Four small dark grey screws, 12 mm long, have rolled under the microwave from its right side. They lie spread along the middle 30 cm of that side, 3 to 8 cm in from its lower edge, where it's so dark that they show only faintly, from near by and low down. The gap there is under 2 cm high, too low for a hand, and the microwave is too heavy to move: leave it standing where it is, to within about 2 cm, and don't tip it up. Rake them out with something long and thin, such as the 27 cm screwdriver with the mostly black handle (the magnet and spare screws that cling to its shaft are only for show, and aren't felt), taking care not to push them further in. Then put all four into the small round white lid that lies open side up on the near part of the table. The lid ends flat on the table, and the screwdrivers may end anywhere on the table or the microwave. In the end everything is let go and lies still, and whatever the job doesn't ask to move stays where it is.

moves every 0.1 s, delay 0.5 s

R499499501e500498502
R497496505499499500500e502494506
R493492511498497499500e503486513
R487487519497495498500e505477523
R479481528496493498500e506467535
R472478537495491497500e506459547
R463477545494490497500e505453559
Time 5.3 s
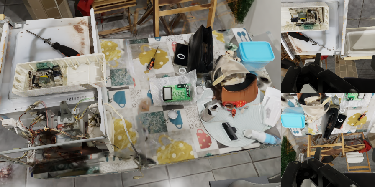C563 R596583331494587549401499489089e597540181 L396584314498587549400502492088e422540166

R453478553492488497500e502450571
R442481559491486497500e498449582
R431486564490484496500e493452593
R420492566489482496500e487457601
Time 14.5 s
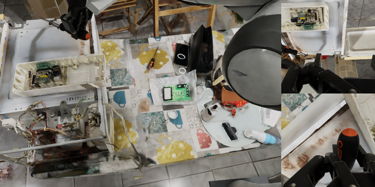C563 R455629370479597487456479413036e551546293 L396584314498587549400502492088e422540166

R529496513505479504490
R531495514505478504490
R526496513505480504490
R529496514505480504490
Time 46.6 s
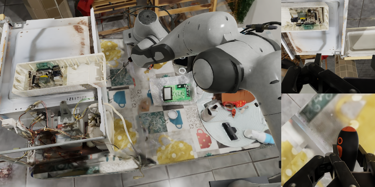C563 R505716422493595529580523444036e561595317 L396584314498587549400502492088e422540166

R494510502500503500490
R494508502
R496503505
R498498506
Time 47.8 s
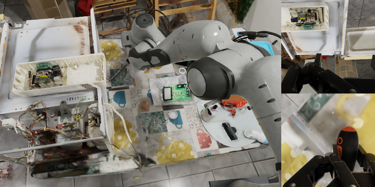C563 R503720423494595530578524442036e559601316 L396584314498587549400502492088e422540166

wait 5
R496500493501500500490
R491500487501501500490
R485498480
R481496477
R480493475500500500490
R481491474499499501490
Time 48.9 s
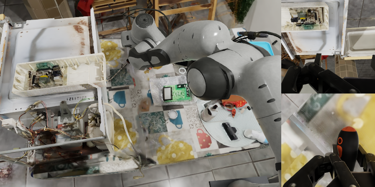C563 R503721422494595530578523442036e559601316 L396584314498587549400502492088e422540166

R482491475497498502490
R483491475496498504490
R482492474495498505490
R481492472494498506490
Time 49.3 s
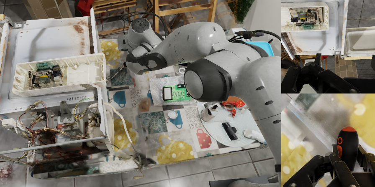C563 R498723417493595529577523441036e557600315 L396584314498587549400502492088e422540166

R480493472493498507490
R480493473493497507490
R481494475492496508490
R482494477492496508490
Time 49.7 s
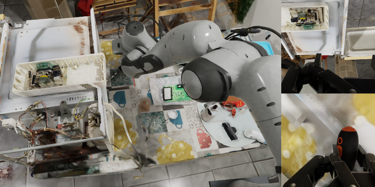C563 R492722410492596526578523441037e554597314 L396584314498587549400502492088e422540166

R488493484494497506490
R492493489496497504490
R495494492498498502490
R496494493
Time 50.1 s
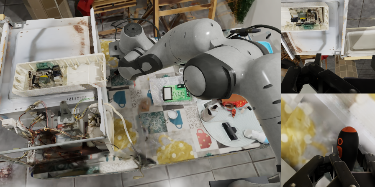C563 R487723403487597520577523440037e555595314 L396584314498587549400502492088e422540166

R497495494500499500490
R498494495501497500490
R499494496502496499490
R500493496502493499490
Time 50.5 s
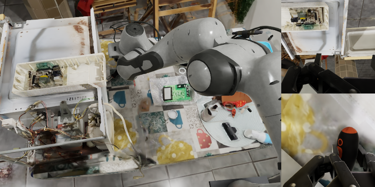C563 R484723399482597515576524440037e556595315 L396584314498587549400502492088e422540166

R501492497503490499490
R502491497504488499490
R502491497504486499490
R502491498504485499490
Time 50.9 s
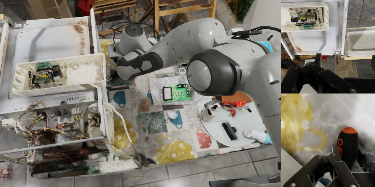C563 R483724398482597514577523440037e556595315 L396584314498587549400502492088e422540166

R501491499504484499490
R500491499504484499490
R500492499503483499490
R500492498503483500490
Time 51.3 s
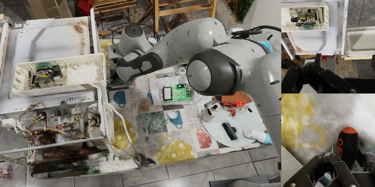C563 R483724397482597514581523446036e556594315 L396584314498587549400502492088e422540166

R500493498503483500490
R501494498503483500490
R500495498503483500490
R500495498503483500490
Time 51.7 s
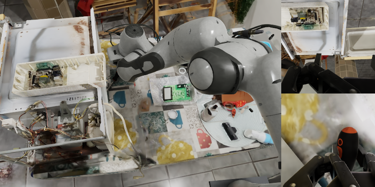C563 R483724397481597514587523457037e557594316 L396584314498587549400502492088e422540166

R500496498503483500490
R501496498503482500490
R501497498503482500490
R502498499503482500490
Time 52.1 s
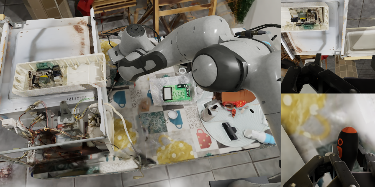C563 R483723396480597514593523470037e559594316 L396584314498587549400502492088e422540166

R502498499503483500490
R502499498503483500490
R503499498503483500490
R503499498503482500490
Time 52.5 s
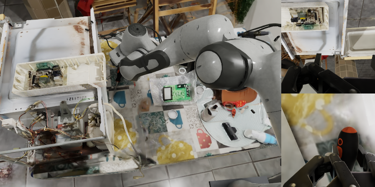C563 R483722396478597513596524485037e561593317 L396584314498587549400502492088e422540166

R504498499503482500490
R504498499503482501490
R504498499503483501490
R505498499503483501490
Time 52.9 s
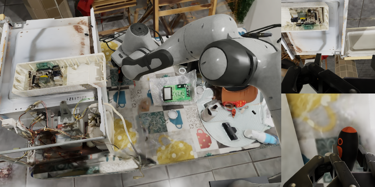C563 R484722396476596512597524500037e564594318 L396584314498587549400502492088e422540166

R505499500503483501490
R505498500503484501490e522508506
R504498500503485501490e523510506
R503498501502489501490
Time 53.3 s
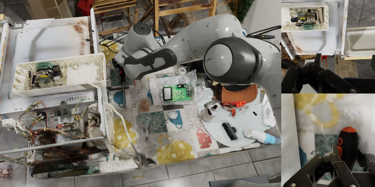C563 R485722395475596510596524515037e566594319 L396584314498587549400502492088e422540166

R502499501501493501490
R500499501501495501490
R498498501501496500490
R498497501502497500490
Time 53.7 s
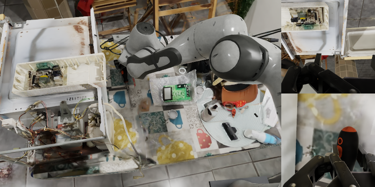C563 R486722395473596509593524529037e570595320 L396584314498587549400502492088e422540166

R499497502502497500490
R500498502
R501499502
hold
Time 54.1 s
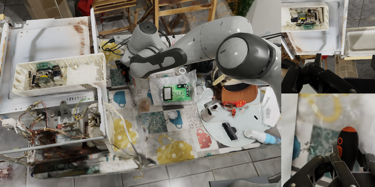C563 R487722395472596508591524534037e574597321 L396584314498587549400502492088e422540166

hold
hold
hold
hold
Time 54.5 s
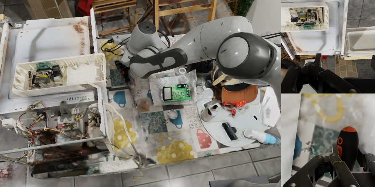C563 R487722395472596508590524536037e574597321 L396584314498587549400502492088e422540166

R500489500
R500477501500501500490
R507476508500509500490
R515478514500517499490
R521484517499524498490
R524489519500528498490e498481499
R523492520501530498490e494483498
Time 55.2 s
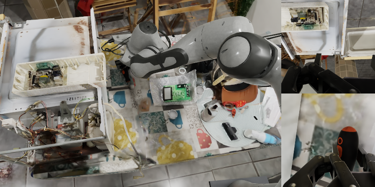C563 R486721396471595508590524537037e575597321 L396584314498587549400502492088e422540166

R521493521502530499490
R520493522502530499490
R519492523503530499490
R518491525503530499490
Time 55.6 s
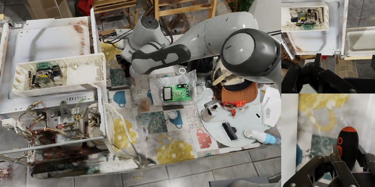C563 R489717400472595512594525523037e575594322 L396584314498587549400502492088e422540166

R517490527504531499490
R516489528503531499490
R515489529503531500490
R514488529503531500490
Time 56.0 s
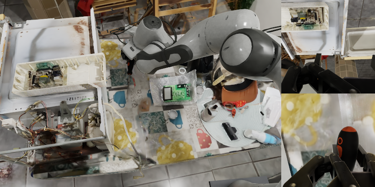C563 R496717406477596518597524496036e575593321 L396584314498587549400502492088e422540166

R515489529503531500490
R516490529503531500490
R516490529502531499490
R510492522502523500490
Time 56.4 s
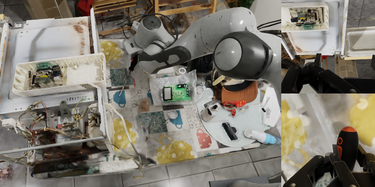C563 R502718412485596524593522469036e571592321 L396584314498587549400502492088e422540166

R508495521502522500490
R506498520503521501490
R506500519503519501490
R500503515503514501490
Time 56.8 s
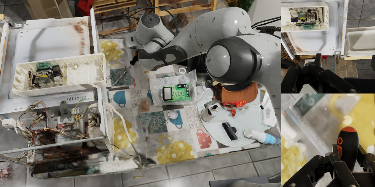C563 R508717418493596529580522445036e568592320 L396584314498587549400502492088e422540166

R496505511502509501490
R493506508502507501490
R492506507502505501490
R493506506502505500490
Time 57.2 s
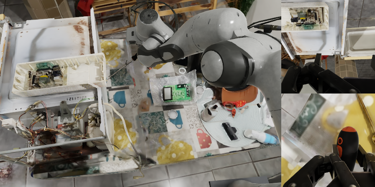C563 R512716423500595530568522430036e565594319 L396584314498587549400502492088e422540166

R493505506502504500490
R494502507502504500490
R494500507502504501490
R494498507502504501490
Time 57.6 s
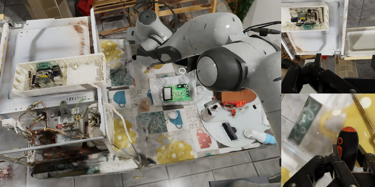C563 R513718424502595530564522426036e564597318 L396584314498587549400502492088e422540166

R495497506502504501490
R495496506502504501490
R495496506502504501490
R495497505502503501490
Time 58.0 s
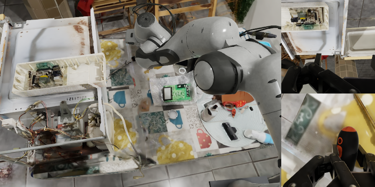C563 R513721424502595530563522426037e563600318 L396584314498587549400502492088e422540166

R496498504
R499499502
hold
R502500501
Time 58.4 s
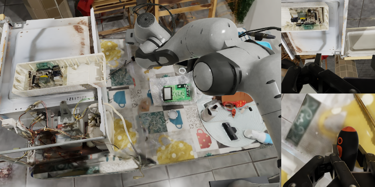C563 R512721424502595530562522425037e563601318 L396584314498587549400502492088e422540166

hold
hold
hold
hold
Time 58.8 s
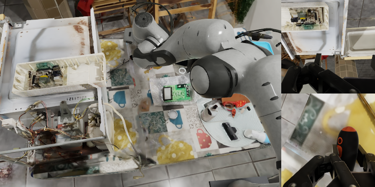C563 R511720425503595532560524424036e561602317 L396584314498587549400502492088e422540166

R494501495
R487501491500501500490
R479501486
R473500481
R472500479499500500490
R474500478
R478500479498499500490
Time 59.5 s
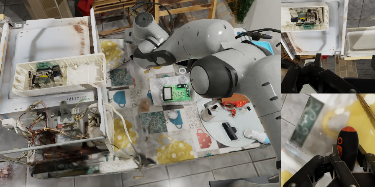C563 R511720425503595532560524424036e561602317 L396584314498587549400502492088e422540166

R480500479
R482499480498499501490
R482499480
R483498480497500501490
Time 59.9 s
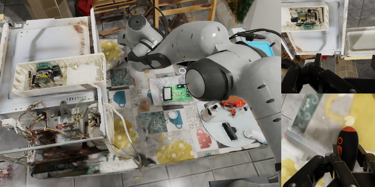C563 R502720421502595532559525423036e558602316 L396584314498587549400502492088e422540166

R484498481
R489498485
R495498488499500499490
R500498490
